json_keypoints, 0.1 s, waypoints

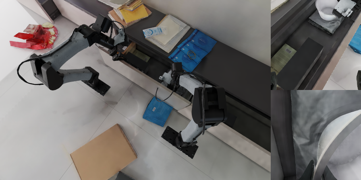R 301 -122 129, 23 0 -97, 97 1 23, 8. L 230 218 337, 42 -63 -65, -82 -58 3, 97. Camera -103 -79 959, 26 18 -95, 57 -82 0
{"right": {"points": [274.0, -121.9, 246.3, 287.9, -122.0, 126.3, 314.8, -121.7, 132.6]}, "left": {"points": [179.7, 293.3, 415.4, 182.2, 183.9, 338.9, 277.8, 251.5, 335.1]}}

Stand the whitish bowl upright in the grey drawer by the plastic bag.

{"right": {"points": [273.9, -121.6, 243.2, 289.5, -125.5, 123.8, 311.3, -125.2, 128.7]}, "left": {"points": [178.0, 292.4, 413.7, 180.8, 183.5, 336.1, 277.4, 251.7, 333.9]}}
